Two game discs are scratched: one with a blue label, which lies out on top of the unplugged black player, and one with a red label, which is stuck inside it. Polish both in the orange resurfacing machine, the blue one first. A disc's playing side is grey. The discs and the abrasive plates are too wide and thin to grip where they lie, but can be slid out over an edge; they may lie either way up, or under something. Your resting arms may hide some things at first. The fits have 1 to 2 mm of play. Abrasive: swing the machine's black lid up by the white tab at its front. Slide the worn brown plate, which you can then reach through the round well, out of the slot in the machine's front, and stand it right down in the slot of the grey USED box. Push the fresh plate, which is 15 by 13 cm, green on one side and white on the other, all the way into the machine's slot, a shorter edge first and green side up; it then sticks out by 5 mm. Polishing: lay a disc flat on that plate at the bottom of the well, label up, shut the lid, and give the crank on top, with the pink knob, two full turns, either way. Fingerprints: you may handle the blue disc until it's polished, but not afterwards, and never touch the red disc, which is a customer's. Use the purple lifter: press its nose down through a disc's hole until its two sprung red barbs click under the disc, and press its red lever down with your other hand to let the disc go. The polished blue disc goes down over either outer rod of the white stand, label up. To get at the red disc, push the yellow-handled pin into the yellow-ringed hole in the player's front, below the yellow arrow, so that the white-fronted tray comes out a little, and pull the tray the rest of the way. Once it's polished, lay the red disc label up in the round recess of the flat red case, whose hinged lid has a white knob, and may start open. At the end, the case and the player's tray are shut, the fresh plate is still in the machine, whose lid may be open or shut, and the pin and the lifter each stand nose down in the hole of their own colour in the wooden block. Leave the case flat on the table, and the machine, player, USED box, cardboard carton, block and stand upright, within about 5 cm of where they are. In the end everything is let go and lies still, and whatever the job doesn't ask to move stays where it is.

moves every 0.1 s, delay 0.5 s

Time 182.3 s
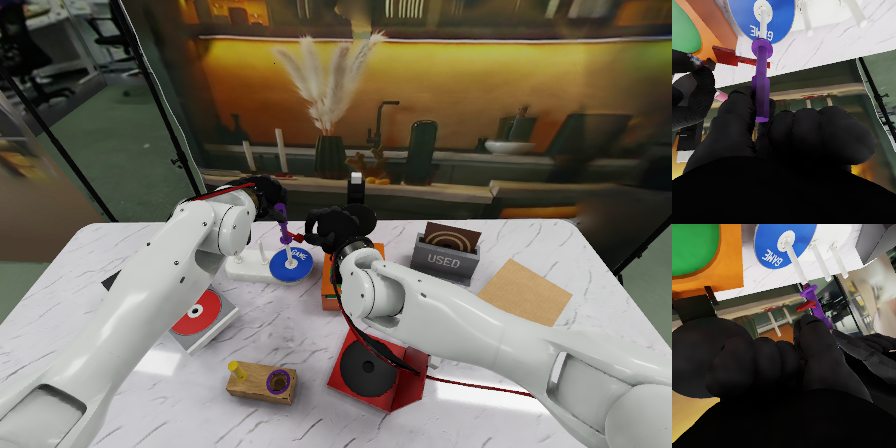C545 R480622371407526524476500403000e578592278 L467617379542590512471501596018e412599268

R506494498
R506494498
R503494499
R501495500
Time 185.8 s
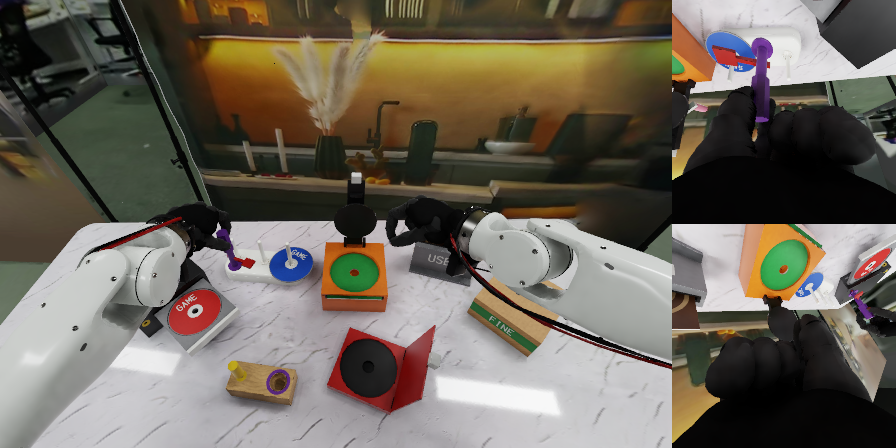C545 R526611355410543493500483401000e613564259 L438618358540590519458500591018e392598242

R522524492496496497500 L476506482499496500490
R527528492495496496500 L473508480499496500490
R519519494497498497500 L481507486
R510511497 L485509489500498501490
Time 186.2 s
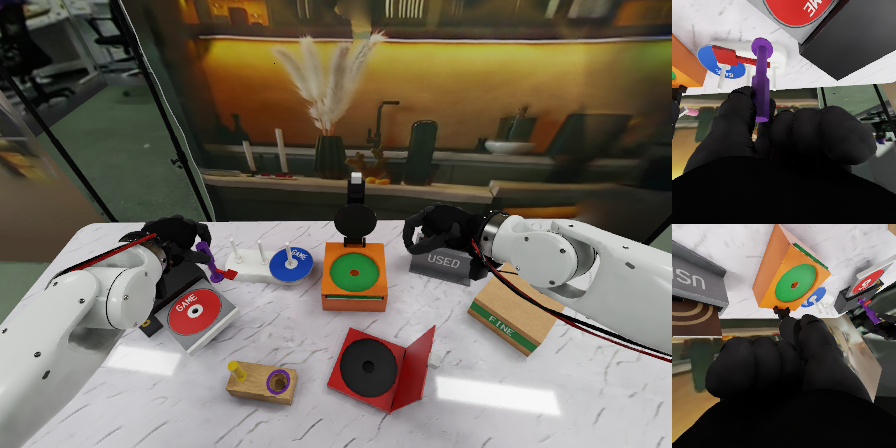C545 R535616353412546486505479402000e614563257 L429619352539590521453500588018e388596232

R503505498 L487510490
R501504499 L489512490499498500490
R500503498 L491509492
R500503498 L495509495
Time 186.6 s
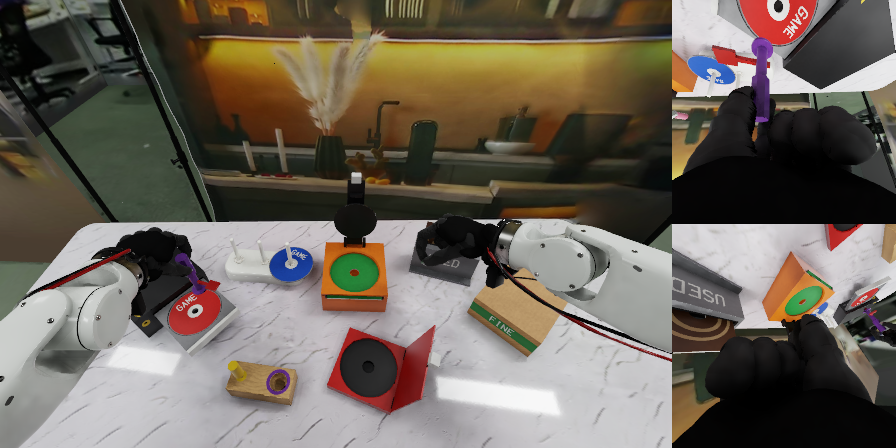C545 R543623351415548479509475404000e615562256 L420621345539590522449501586018e386593224

R500503498 L498510498
R500502499 L499511499
L500511499
L500510499
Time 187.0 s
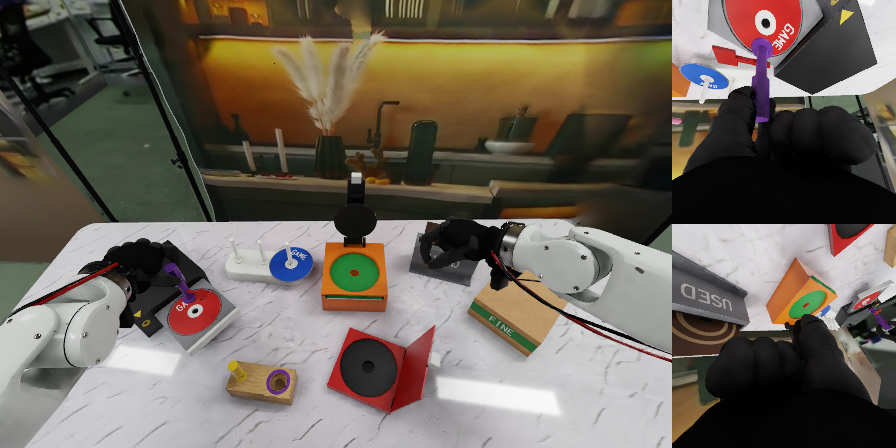C545 R543624351415548479509475404000e615562256 L416624342538590523447500585018e386592219

L500510498
L500507499
L500505499
L500503499
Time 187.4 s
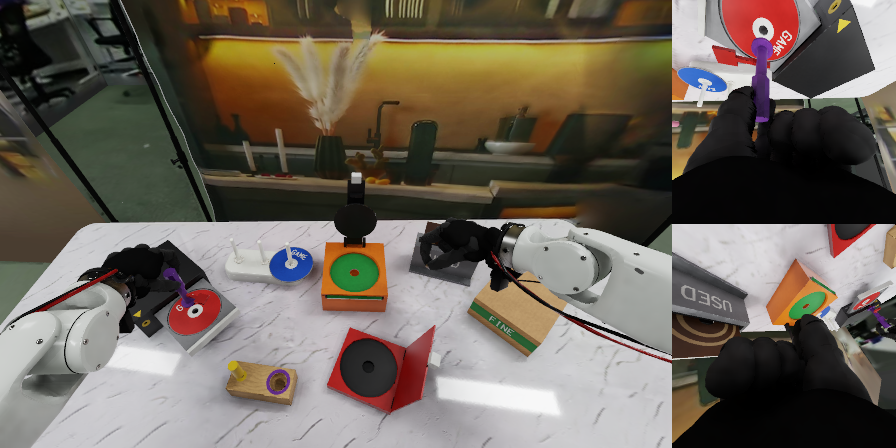C545 R543624350415548479509475404000e615562256 L415627342538590524447500585018e386593218

hold
hold
hold
L499503500
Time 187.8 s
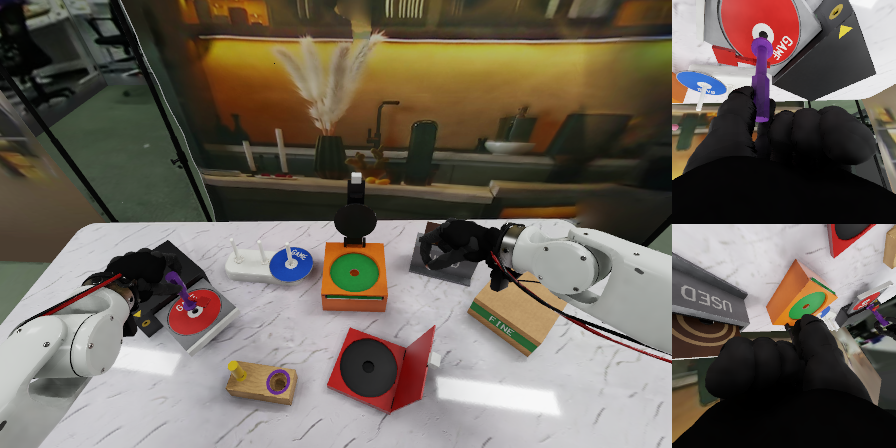C545 R543625350415548479509475404000e615562256 L415629342538590523447500585018e387593218

L499504501
L500505500
L500506500
L500507500
L500507500
L500504500
hold
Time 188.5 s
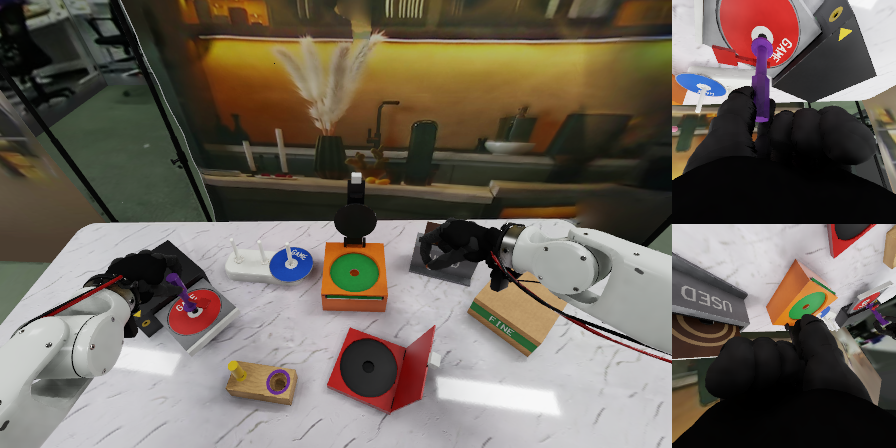C545 R543625350415548479509474404000e615562256 L415631342538590523447500585018e387593218

hold
hold
L501500501
hold
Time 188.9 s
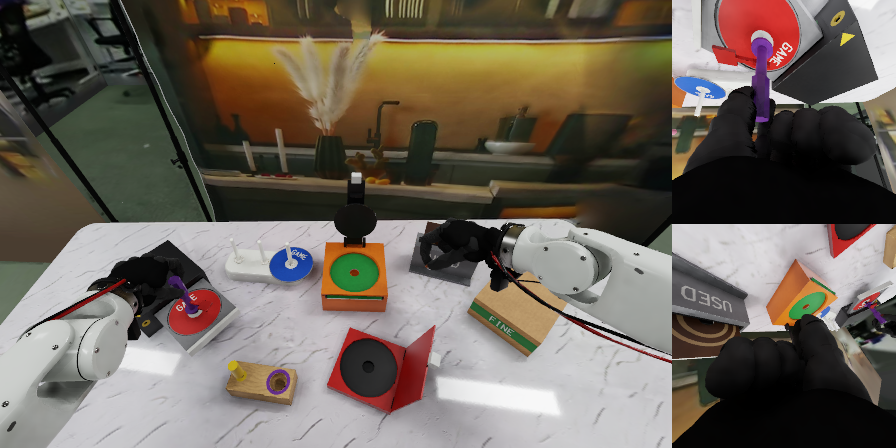C545 R543625350415548479509474404000e615562256 L415633342538590523447501585018e388594218

L500503501
L500506501
L500507500
L501506500
L500507500
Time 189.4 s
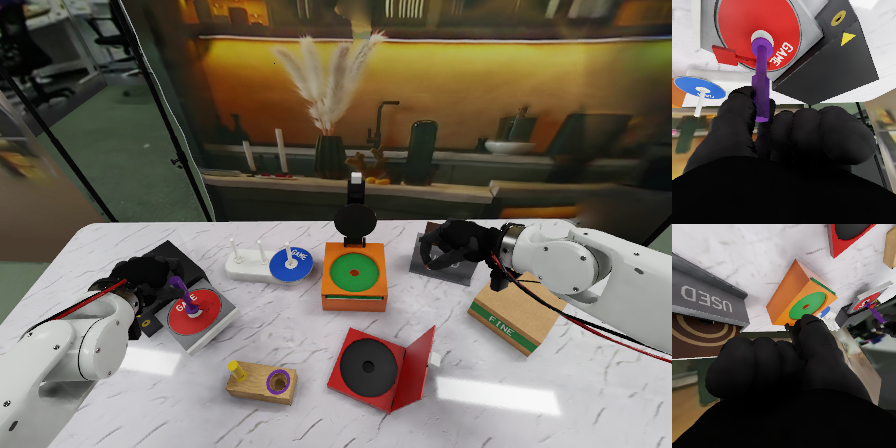C545 R543625350415548479509474404000e615562256 L415633342538590523447500585018e388594218

L500508500
L500505500
L501503499
L501502498
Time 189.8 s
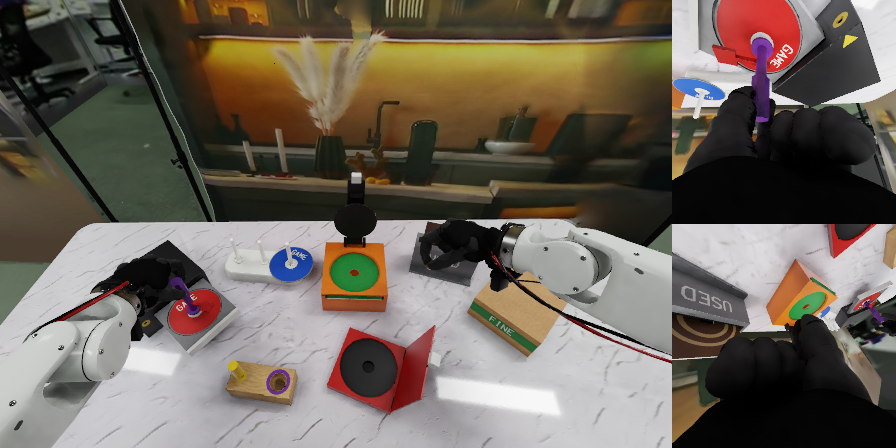C545 R543625350415548479509474404000e615562256 L415635342538590523447500585018e389595218

L501502499
L501499499
L501496499
L501493499
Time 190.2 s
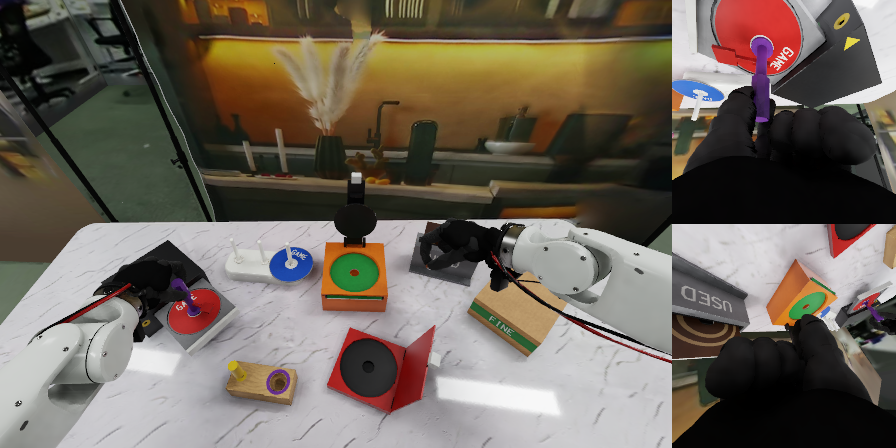C545 R543625350415548479509474404000e615562256 L415636343538590524447500585018e389595218

L500491500
L500489500
L499487500
L499485501
L500484501
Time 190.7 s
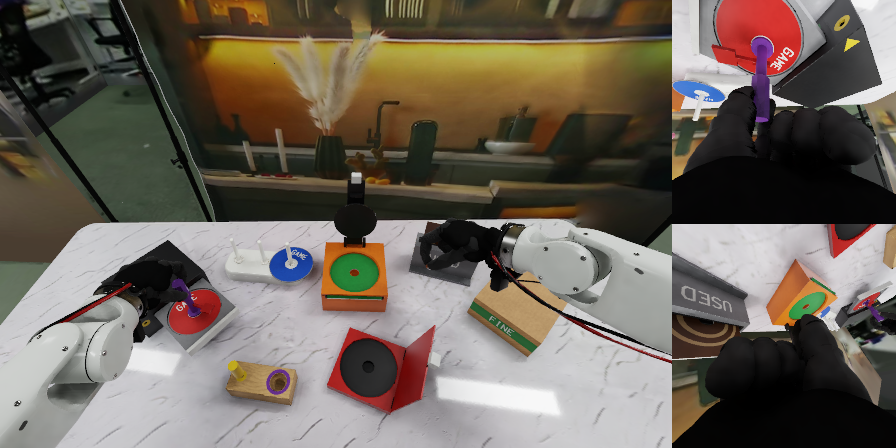C545 R543625350415548479509474404000e615562256 L415636342538590523447501585018e389595218

L500490501
L500495501
L500498501
L500498501
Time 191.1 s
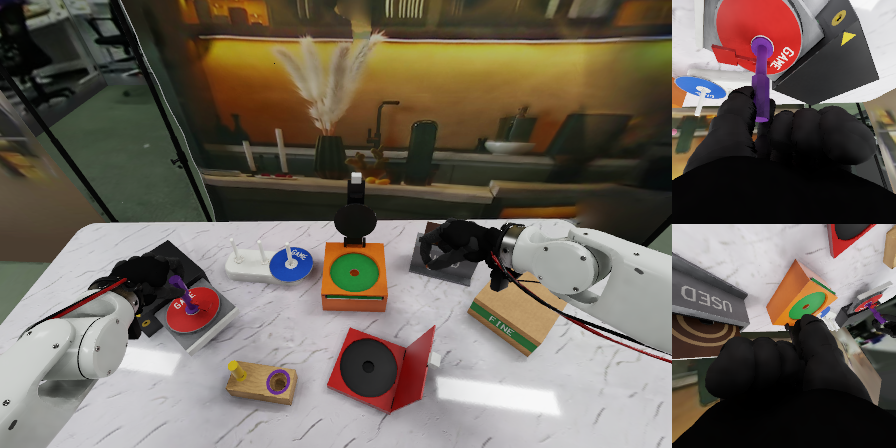C545 R543625350415548479509474404000e615562256 L415632342538590523447501585018e388594218

L500498500
hold
hold
hold
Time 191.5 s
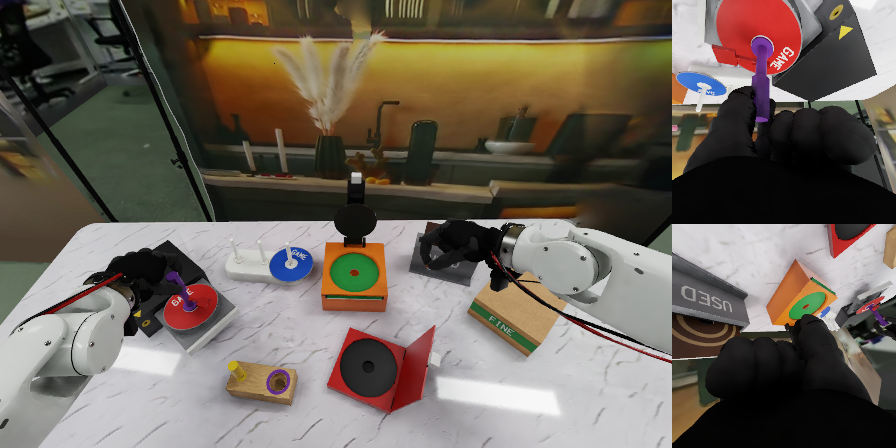C545 R543625350415548479509474404000e615562256 L415629342538590523447501585018e387593218

hold
L505491502
L511482503
L524485507501502500490
L533493509501503500490
L537499509500503500490
L538499509501504500490
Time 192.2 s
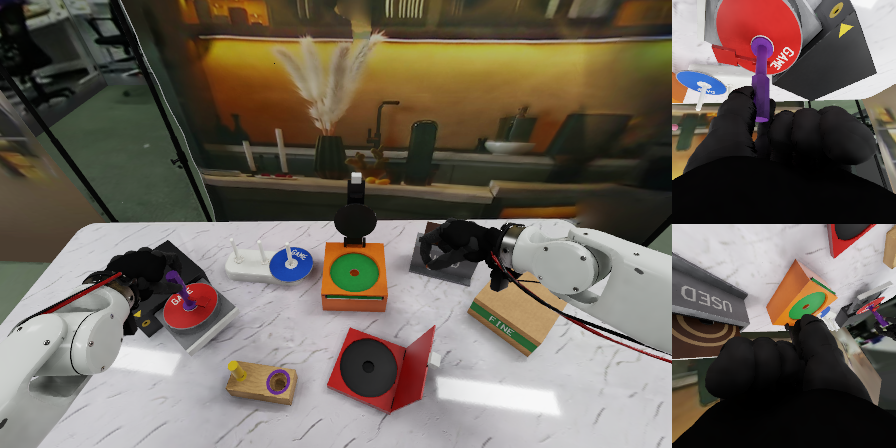C545 R543625350415548479509474404000e615562256 L416628342538590522447501585018e387593220

L539499509501504499490
L538500509500503499490
L523499506
L523499507500502500490
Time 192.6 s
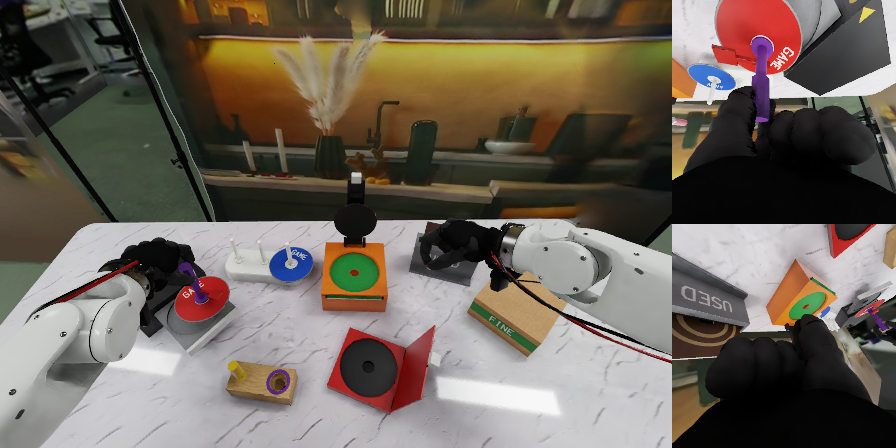C545 R543625350415548479509474404000e615562256 L426625345537590522449500586018e388596226

L529500509500502500490
L539500509500504499490
L524500506
L523499506
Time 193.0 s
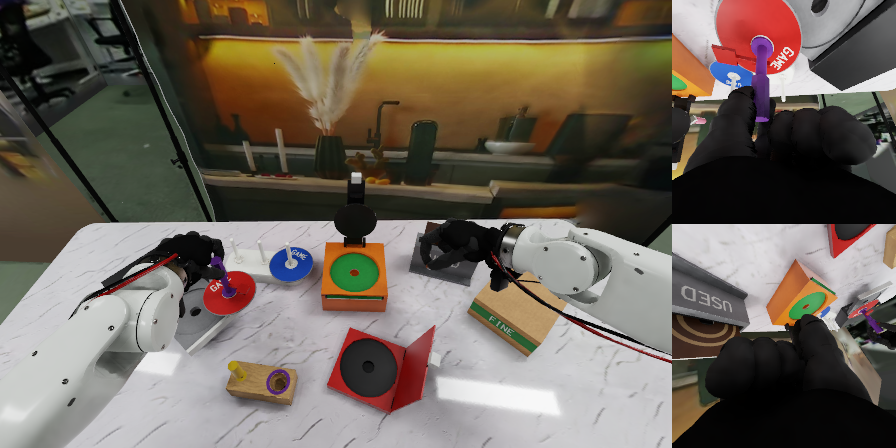C545 R543625350415548479509474404000e615562256 L439624348539590521453500588018e393600233

L529500508500502500490
L539500509500504499490
L523500506
L524499506500502500490
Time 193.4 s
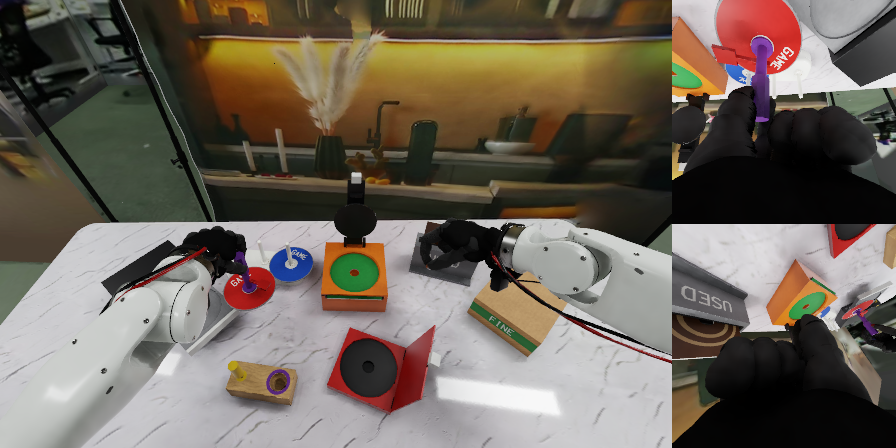C545 R543625350415548479509474404000e615562256 L450624351540590519456500590018e398603240

L530500508500502501490
L538499509500503500490
L538498509500503500490
L538497509501503500490
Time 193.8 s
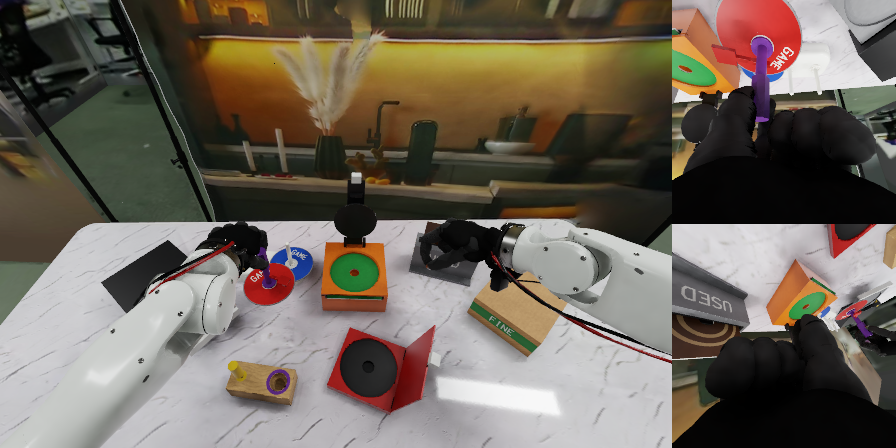C545 R543625350415548479509474404000e615562256 L461624354541589518458501591018e404605246

L538497509501503499490
L537497509500503500490
L536495510500503500490
L537494510500504500490
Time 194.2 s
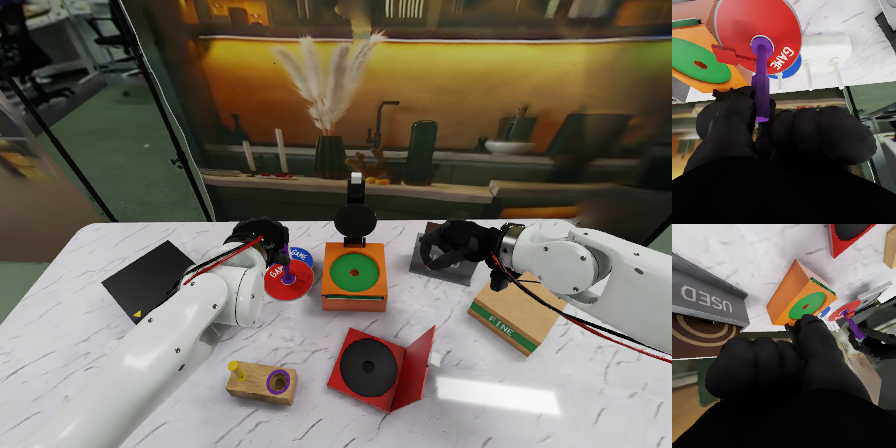C545 R543625350415548479509474404000e615562256 L474624357540590517461500592018e411607253

L537494509500503500490
L537494509500503500490
L535494508500503500490
R489505502498502500500 L527499507
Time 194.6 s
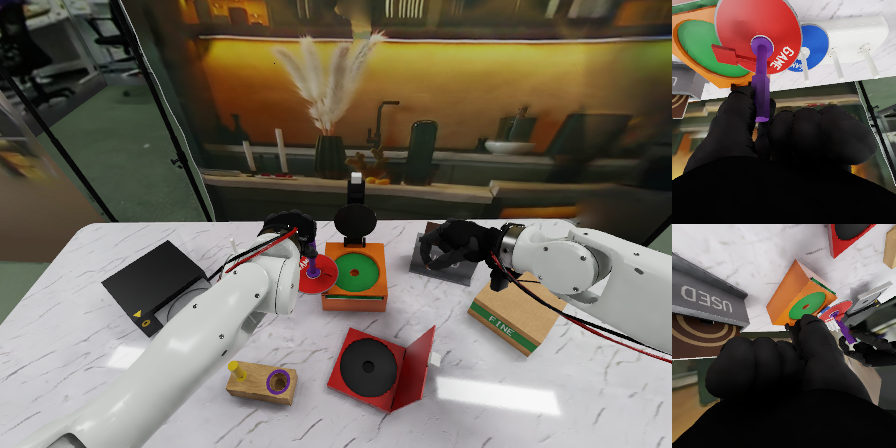C545 R543625350415548479509474404000e615562256 L488623361541590516464500593018e421607260

R480509504496503500500 L521503505501502500490
R475508502496502501500 L516505504
R485504502 L510504502
R489503501499501500500 L505505501
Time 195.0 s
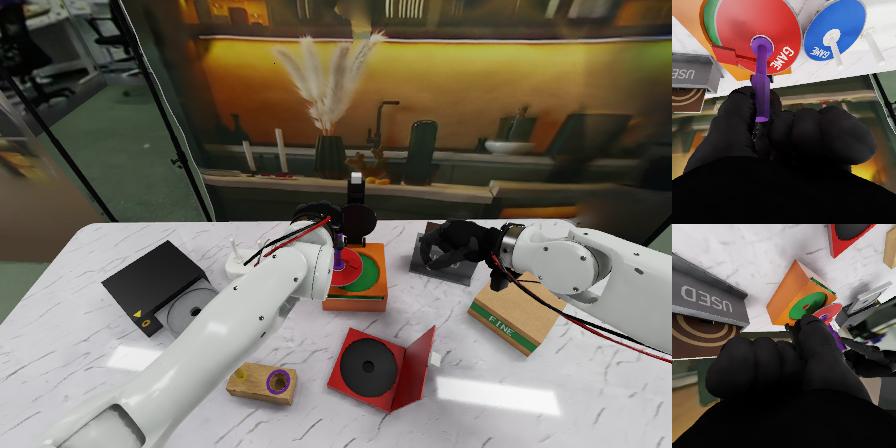C545 R543625350415548479509474404000e614563257 L502621364542590514468501595018e430606266

R489504502498502500500 L502506501
R487503501 L502507499
R489502501499501500500 L502506499
R492502501 L502506499
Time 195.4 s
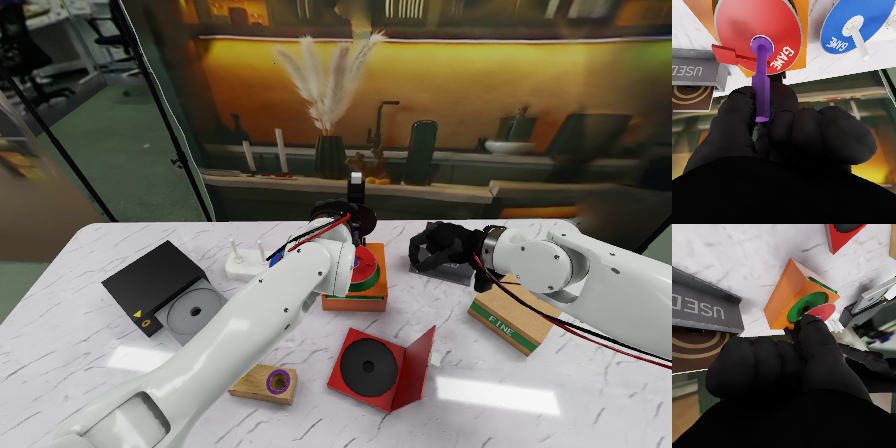C545 R536628352414548480506470405000e612565259 L508622366542590514470500595018e435605268

R492501501499501501500 L502505499
R492501501 L502505499
R492502501499501500500 L502505499
R495502501 L502504499
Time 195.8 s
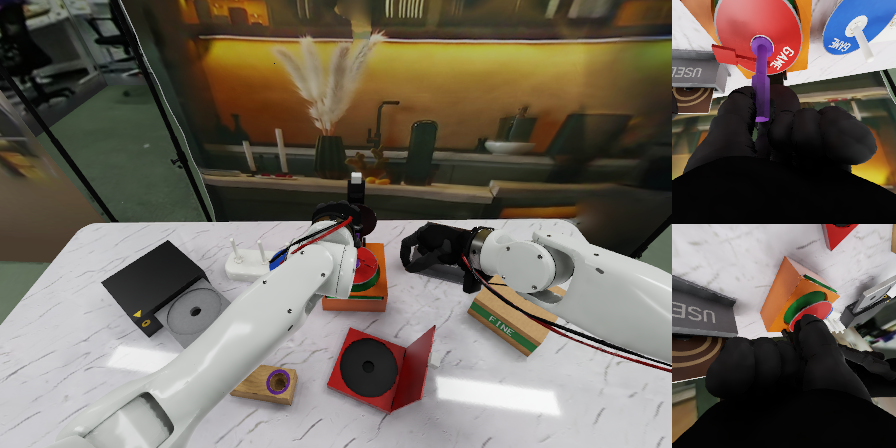C545 R533630352414548482502468405000e611567261 L508624366542590514469500595018e436605268

R497500500 L502502499
L503500500
L503500500
L502500500
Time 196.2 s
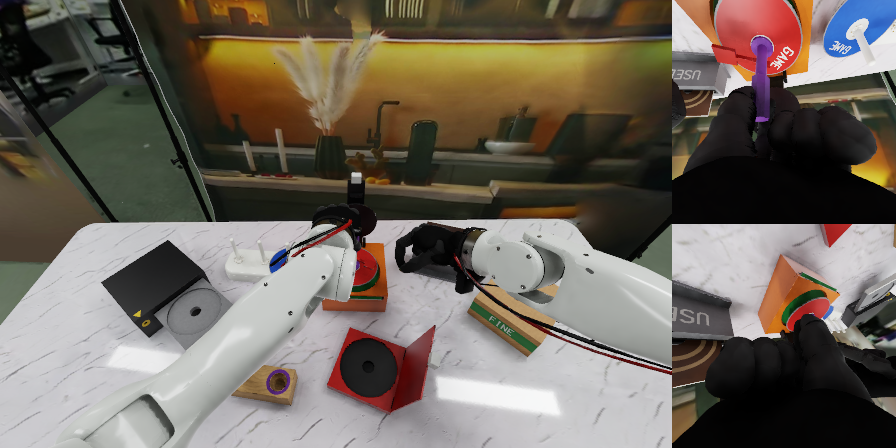C545 R530631353414547482501467406000e610568262 L508626366542590514469500595018e436606267

hold
hold
L502501499
L502502498
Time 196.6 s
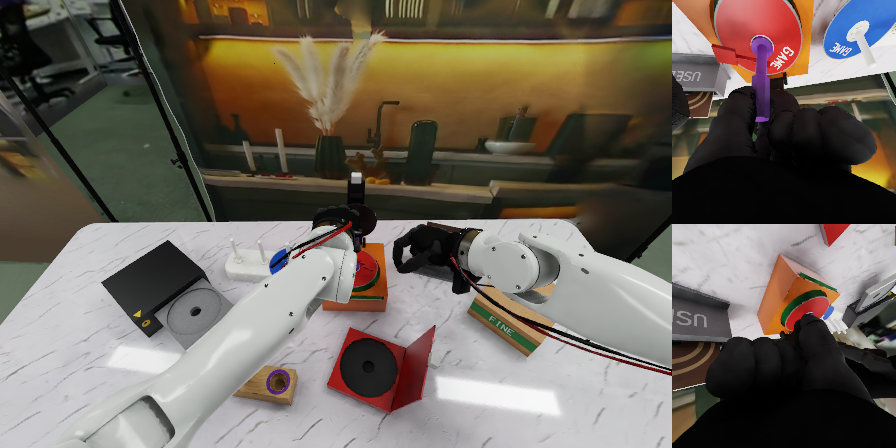C545 R529631353414547482501466406000e610569263 L509627366542590514469500595018e436606267

L501504499
L500507500
L500507500
L500504499
hold
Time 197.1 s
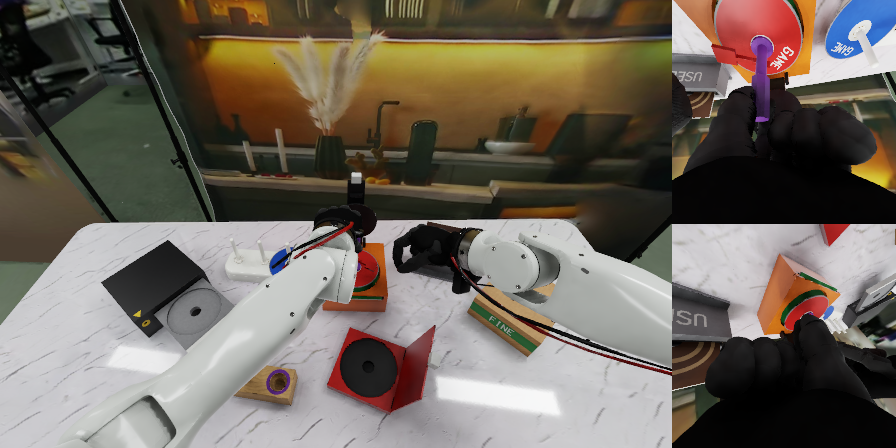C545 R529631353414547482501466406000e610569263 L509627366542590514470500595018e436606267

hold
hold
L500502500
L499503500
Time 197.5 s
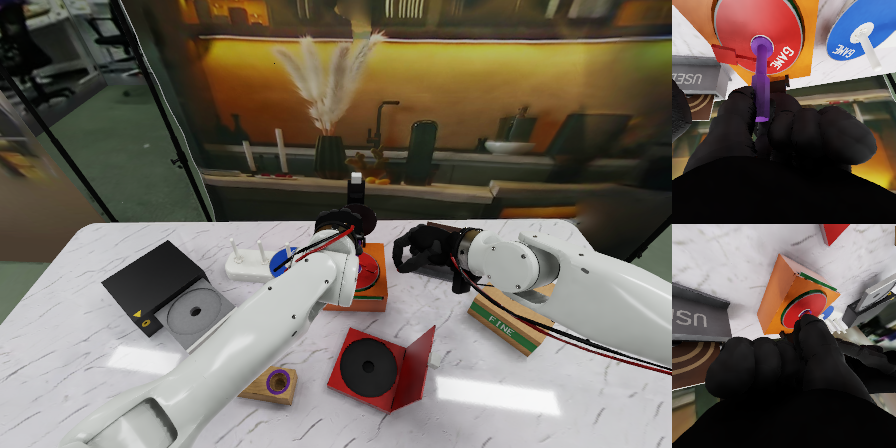C545 R529631353414547482501466406000e610569263 L509629366542590514470500595018e437606267

L499505500
L499507500
L499508500
L500507500
L500504500
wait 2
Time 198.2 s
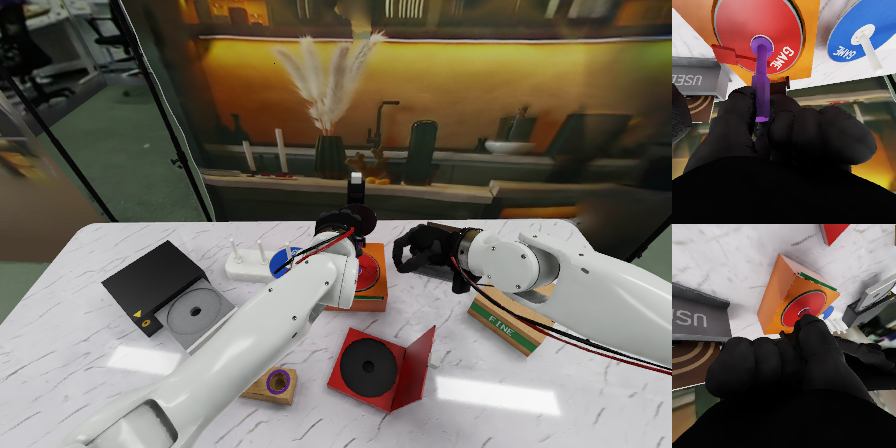C545 R529631353414547482501466406000e610569263 L509631366542590514470499595018e437607266

hold
R491508504
R482516509
R478517511
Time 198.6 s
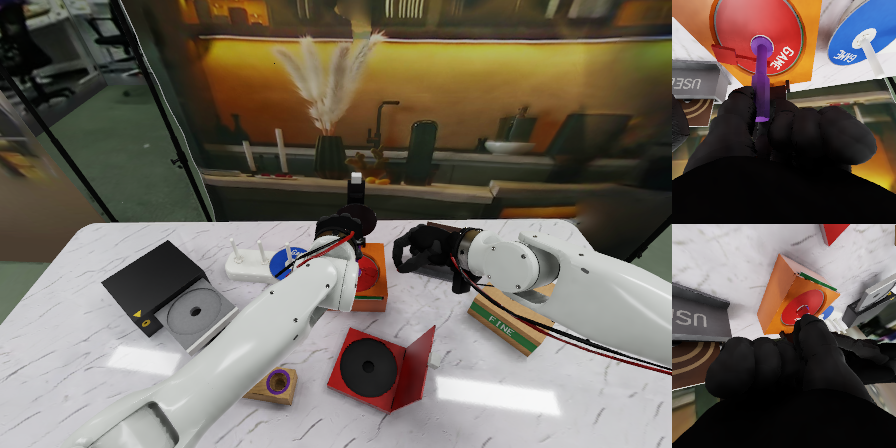C545 R529631353414547482501466406000e609570264 L509632366542590514470500595018e437607265

R479515512
R481512511
R482509511
R489508508
R494508506
R500509503
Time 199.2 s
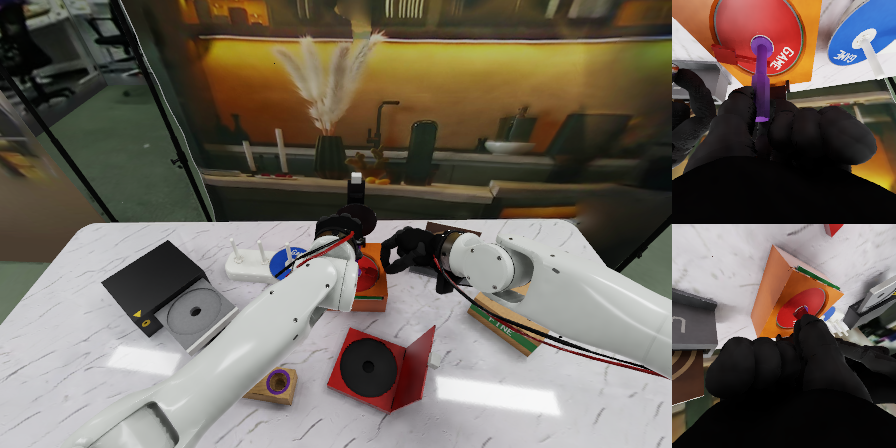C545 R521637357414547482501466406000e604574268 L509632366542590514470500595018e437607265

R501509500
R503510499
R503511498
R502508498
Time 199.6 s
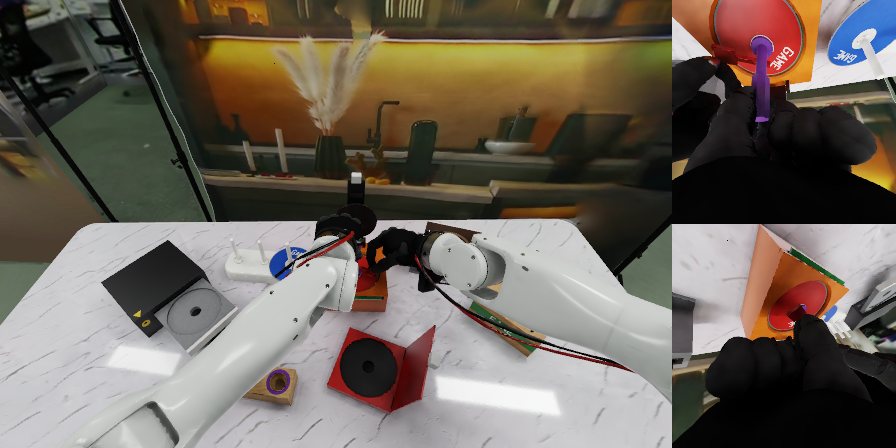C545 R516640360414547482501466406000e600577272 L509632366542590514470500595018e437607265

R502505499
R502504499
R502504499
R502501499 L500496500
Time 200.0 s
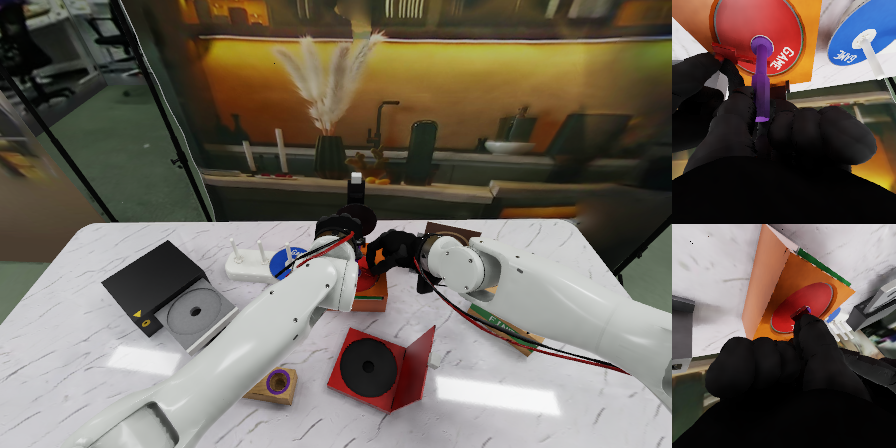C545 R516643360413547482501467406000e599578273 L509632366542590514470500595018e437607265

R502498499 L500492500
R501494499 L500489500
R501491500 L500486501
R501494500 L500490502
R502498500 L500494502
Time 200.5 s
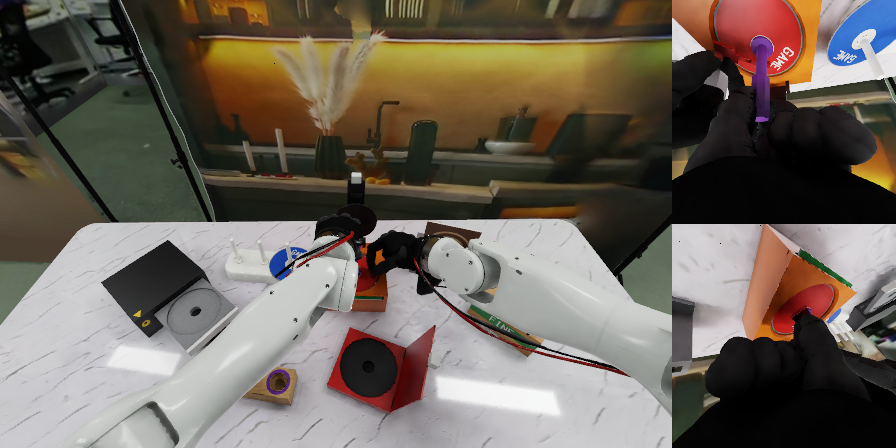C545 R516643360413547482502467406000e599578272 L509632366542590513470500595018e437607266

R501491500 L499496501
R500483501 L499497501
R508481497 L499497502
R515485493 L499499501
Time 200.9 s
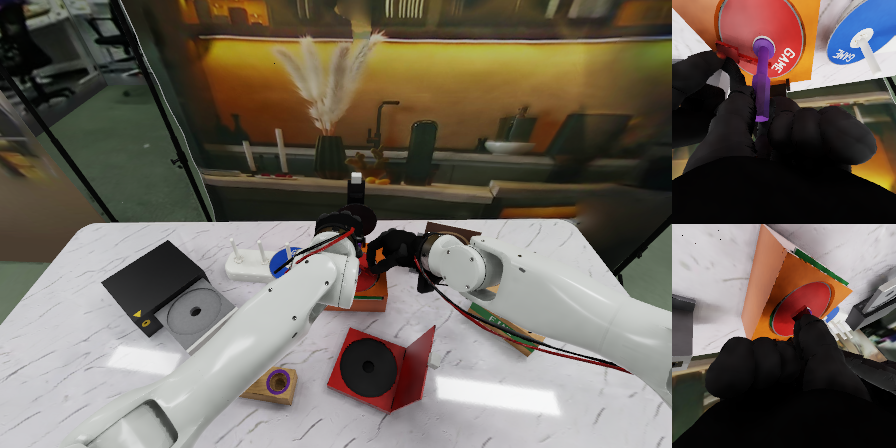C545 R516640360414547482501467406000e600577272 L509630365542590513470501595018e437607266

R516491493
R512494494
R510496494
R509496495
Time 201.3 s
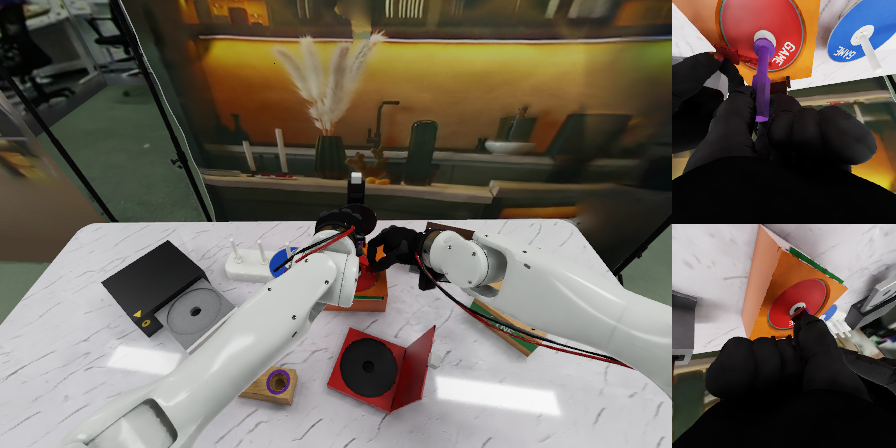C545 R517636359414547482501466406000e602575271 L510629366543589513470500595018e437607266

R507497495
R507497496
R507497496
R507497497
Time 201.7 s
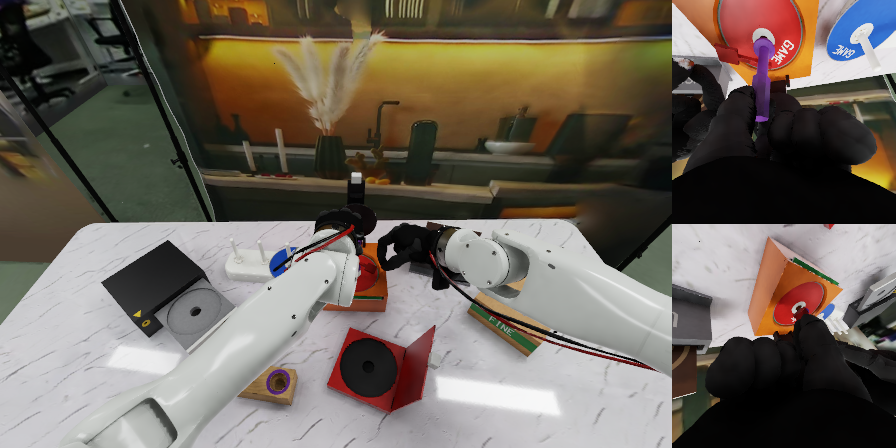C545 R523634356414547482501466406000e605572268 L509628366542590514470500595018e437606267

R506497497
R504498499
R501498500
hold
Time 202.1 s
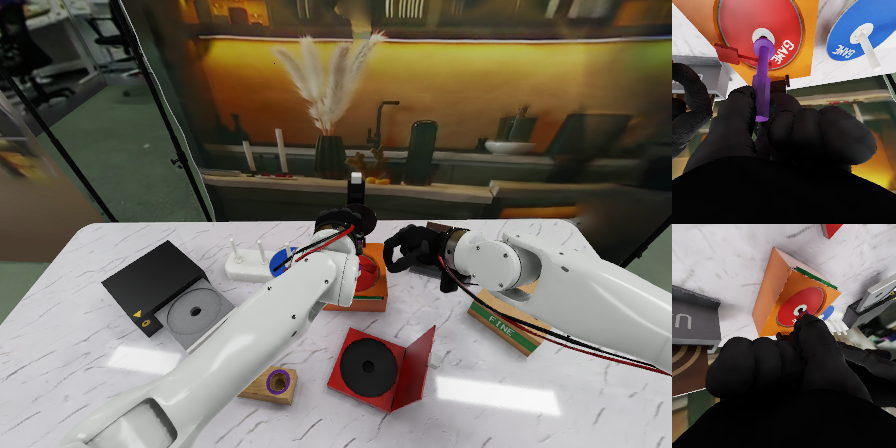C545 R525633354414547482501466406000e607571266 L509628366542590514470500595018e437606267

hold
hold
hold
hold
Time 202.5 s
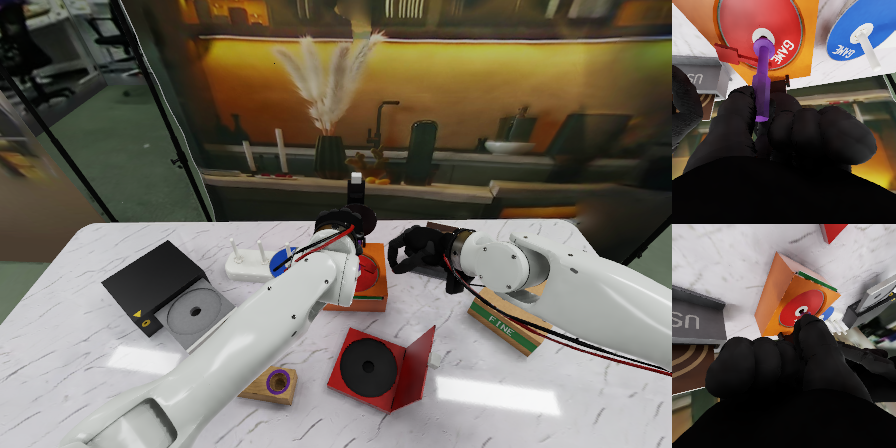C545 R527632354414547482501466406000e608569265 L509628366542590514470500595018e436606267

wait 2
R504484508504494497500 L495488499
R509468516509489493500 L491476498
R511462522511490493500 L480476496
R509467518509492494500 L470483493
R508472515507492494500 L465490491
R506481511505495497500 L479494494
R505482512506496497500 L479497494
R504481512506494495500 L471500491
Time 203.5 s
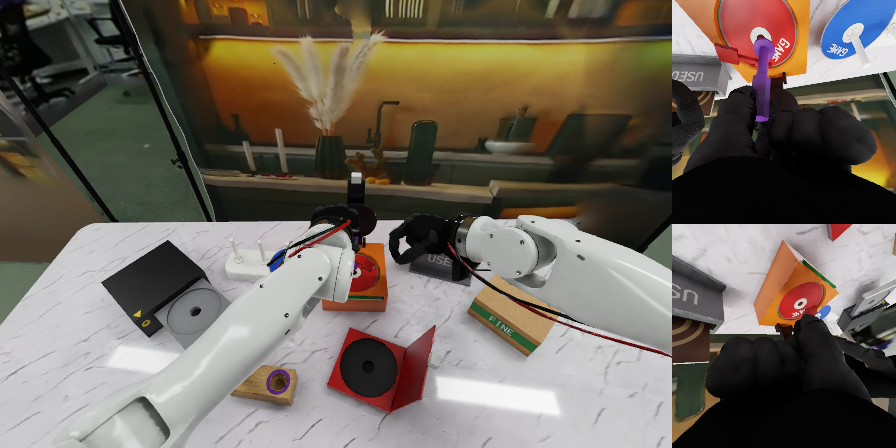C545 R529623358420555476511475404000e609567266 L506622364542590514470500595018e433606266

R505475516507493495500 L463501491
R503481513506495497500 L475500494
R502486515506496497500 L476499493
R500488519508495496500 L470499491
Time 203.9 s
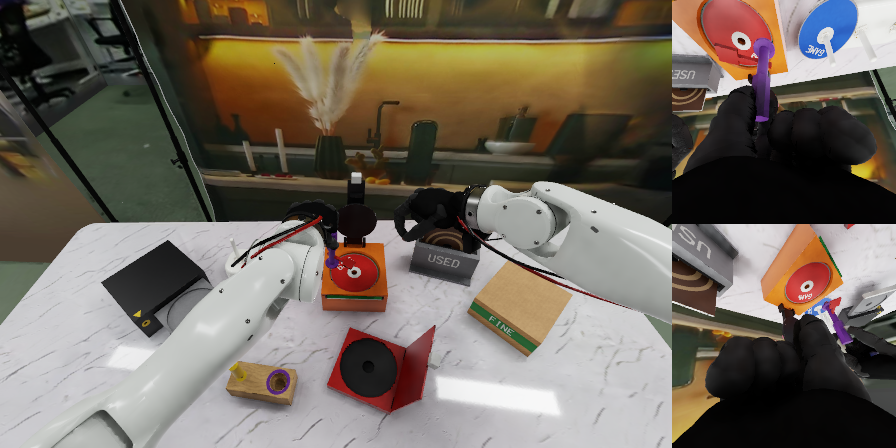C545 R532615362426562474518482403000e608564269 L495619361543589514470500595018e423606263

R499486523509495496500 L463500491
R499490515506496497500 L475500494
R496494518507497498500 L475500494
R494497525509497497500 L470499491
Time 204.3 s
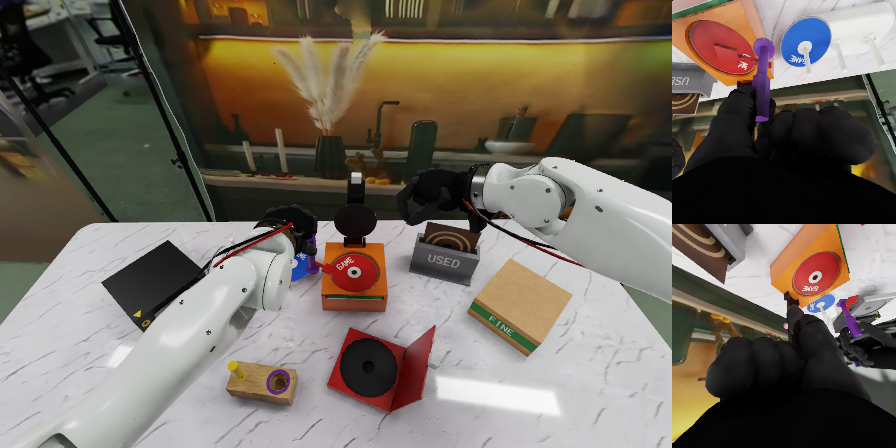C545 R533608367432568473526488404000e607562272 L483619358543589513470500595018e415606257

R492498528510496497500 L463500491
R495498520506497498500 L475500494
R492499521504499499500 L476493494
R487500528506499499500 L473486492
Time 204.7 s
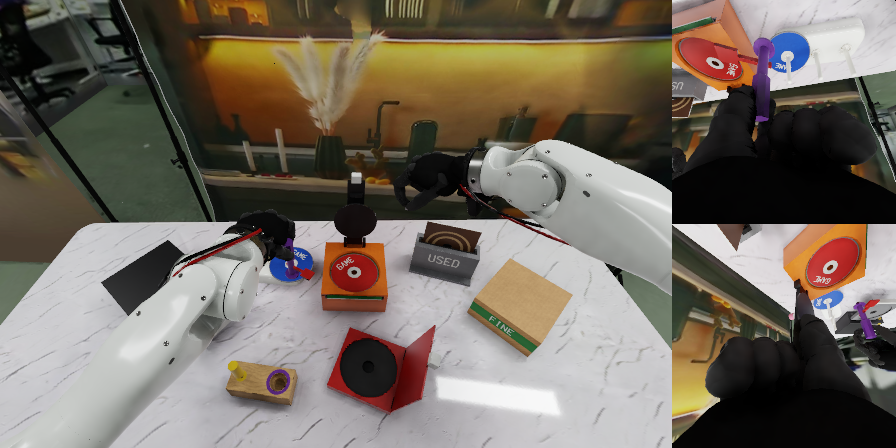C545 R533604374437574478532498405000e603562276 L472619355543589513470500596018e406605250

R484500527506498499500 L470484493
R484500524502500500500 L476478494
R482499523499502501500 L481471495501500500490
R480498522499502501500 L482466496
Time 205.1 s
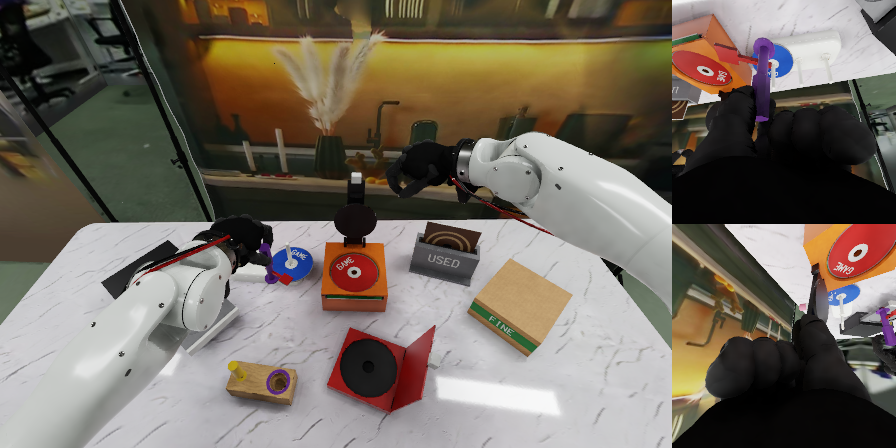C545 R530604384440578483535507407000e597563283 L461619351543589513470500595018e398602244

R487498514 L488478498
R483498515496503501500 L494491500
R476498519493505502500 L499499500
R473495518494504502500
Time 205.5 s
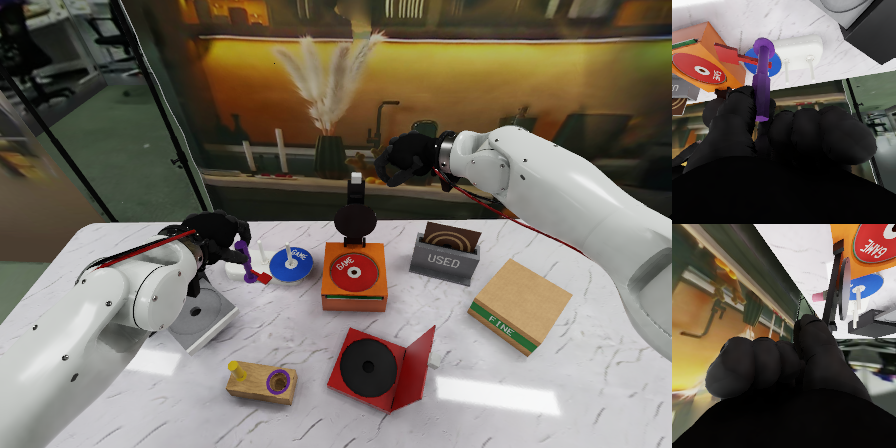C545 R523604394439578486536511407000e588563290 L451610348543589514470500595018e392599240

R478494508495504502500
R481494500495504502500
R486494483498501497500
R492494469501500492500
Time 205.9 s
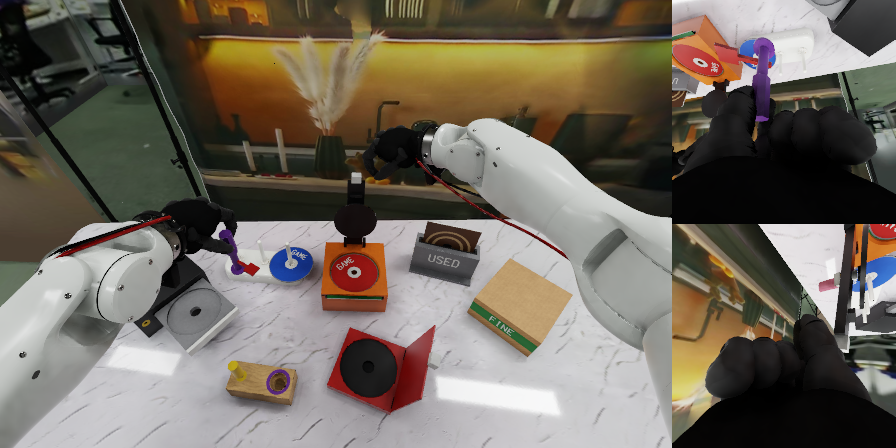C545 R515604400437576484532506405000e579563295 L448605348542589514470499595018e390596240

R497496469502499492500
R496500467502498492500
R496501464503498490500
R495502468502498491500
